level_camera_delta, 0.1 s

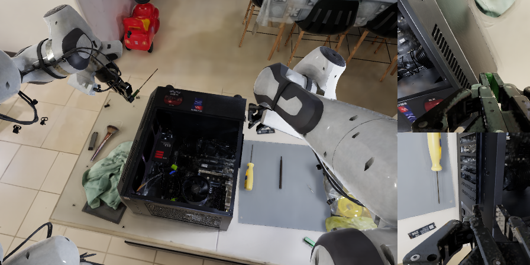R 185 728 469, -33 94 7, -93 -34 17, 26. L -245 726 586, 34 94 -7, -75 31 58, 11. Camera 966, 0 85 52, 100 0 0

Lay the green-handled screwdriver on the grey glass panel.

R480488506501500506500 L516490493498497495489
